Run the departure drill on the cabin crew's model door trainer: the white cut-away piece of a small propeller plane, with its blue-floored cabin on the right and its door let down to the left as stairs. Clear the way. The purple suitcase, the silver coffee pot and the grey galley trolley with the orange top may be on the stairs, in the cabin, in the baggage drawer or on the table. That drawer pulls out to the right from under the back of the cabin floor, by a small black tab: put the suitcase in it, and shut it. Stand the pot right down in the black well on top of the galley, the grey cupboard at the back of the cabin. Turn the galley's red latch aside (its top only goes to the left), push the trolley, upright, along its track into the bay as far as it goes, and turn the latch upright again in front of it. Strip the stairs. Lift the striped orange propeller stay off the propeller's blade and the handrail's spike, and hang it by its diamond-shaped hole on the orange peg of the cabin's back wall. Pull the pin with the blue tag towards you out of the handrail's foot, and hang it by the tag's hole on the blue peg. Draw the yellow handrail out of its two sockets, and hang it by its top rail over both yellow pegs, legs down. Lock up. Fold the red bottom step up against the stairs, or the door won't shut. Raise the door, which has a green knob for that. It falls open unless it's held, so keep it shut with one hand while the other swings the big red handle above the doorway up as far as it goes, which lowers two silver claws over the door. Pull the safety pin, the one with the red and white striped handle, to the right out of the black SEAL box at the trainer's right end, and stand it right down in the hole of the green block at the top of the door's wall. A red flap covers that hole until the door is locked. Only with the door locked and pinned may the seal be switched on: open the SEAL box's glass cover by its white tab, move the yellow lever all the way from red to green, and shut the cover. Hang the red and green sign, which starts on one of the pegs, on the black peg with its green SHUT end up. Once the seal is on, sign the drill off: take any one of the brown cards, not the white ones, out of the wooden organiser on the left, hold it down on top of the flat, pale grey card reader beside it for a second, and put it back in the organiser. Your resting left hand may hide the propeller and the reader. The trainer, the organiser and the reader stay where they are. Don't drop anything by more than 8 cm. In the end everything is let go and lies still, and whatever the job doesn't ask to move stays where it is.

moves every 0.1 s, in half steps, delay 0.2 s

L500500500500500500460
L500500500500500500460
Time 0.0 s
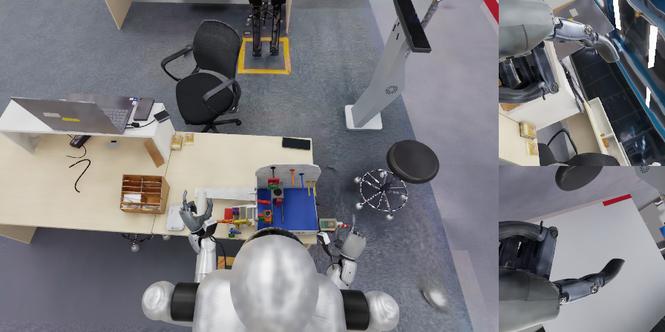C561 R597790335507551586547423542097e561775239 L449749352534483592576563484092e453778256

L500500500500500500460
L500500500500500500478
L500500500500500500489
hold
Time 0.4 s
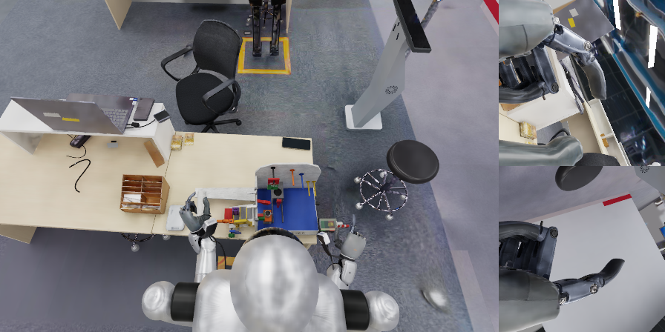C561 R597790335507551586547423542097e561775239 L449749352534483592576563484028e453778256

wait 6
L503500505498502500500e500500502
L514498516497510495500e499502510
L530492532491520491500e497502520
L544490549487530490500e496502530
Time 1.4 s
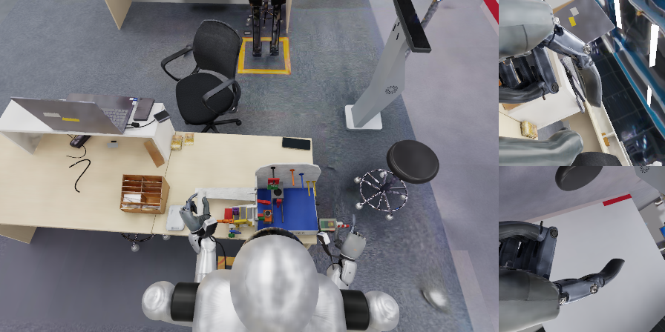C561 R597790335507551586547423542097e561775239 L450749353536484592576562481028e452778258

L563486557483538492500e494502540
L578486563477544495500e491502547
L596486562472548500500e491500553
L607488555469550506500e492498557
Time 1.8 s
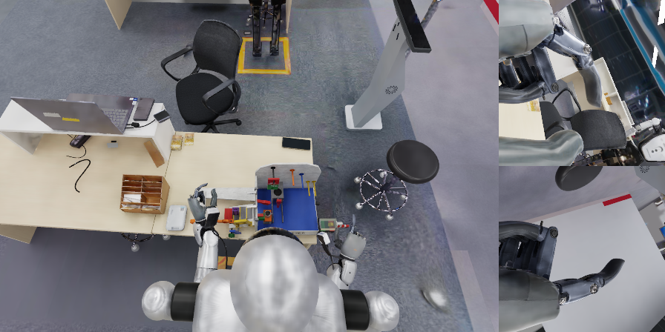C561 R597790335507551586547423542097e561775239 L462748365559493581571552452028e452778264

L617494545468550514500e491494561
L618502535466548524500e489492561
L612510522465544533500e489490561
L600518508468538540500e490486559
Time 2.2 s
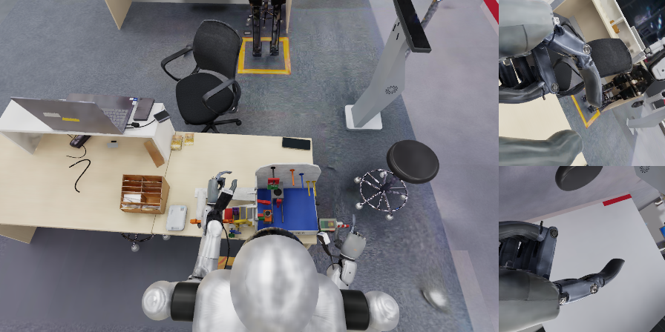C561 R597790335507551586547423542097e561775239 L486748374583518553543540419028e450777275

L585524498472532544500e490484557
L566530493475528547500e491484553
L546530492481522548500e491482547
L527528494486514544500e492484541
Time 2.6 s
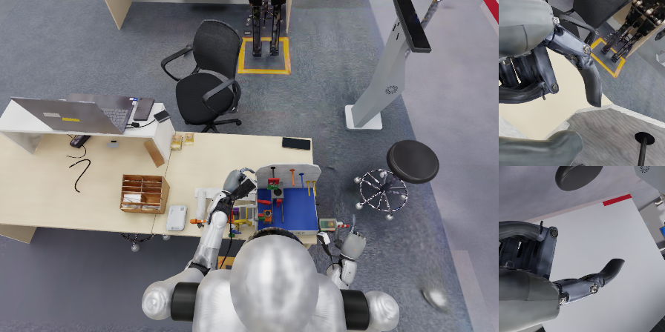C561 R597790335507551586547423542097e561775239 L504754374581553523510527404028e448774286

L515524494489510537500e493486533
L507518495492508529500e496488526
L502510498496504518500e498492516
L500502500499502506500e499496506
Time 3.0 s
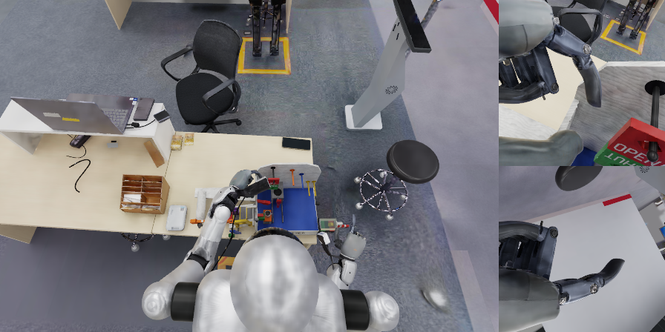C561 R597790335507551586547423542097e561775239 L508760373564576511495518402028e447772293

hold
hold
hold
hold
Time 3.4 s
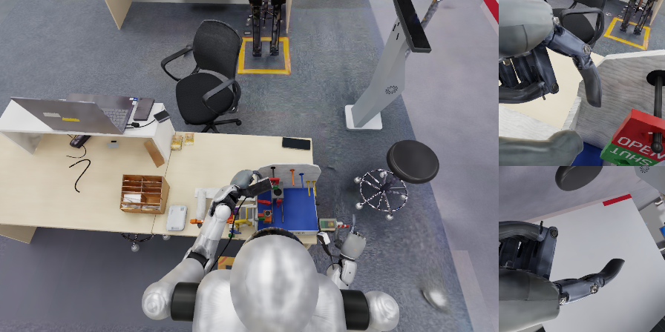C561 R597790335507551586547423542097e561775239 L508760373563577510494517402028e447771295

L510502503
L520502505
L523498505
L522498503
L522498503
L520500503
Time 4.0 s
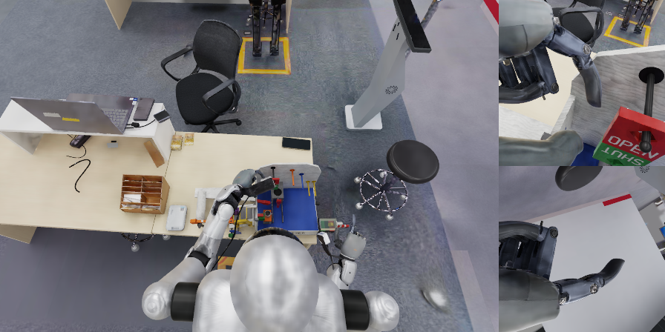C561 R597790335507551586547423542097e561775239 L512761374563577510494517402028e449770295

L516498502
L514502502
L512504502
L512504502
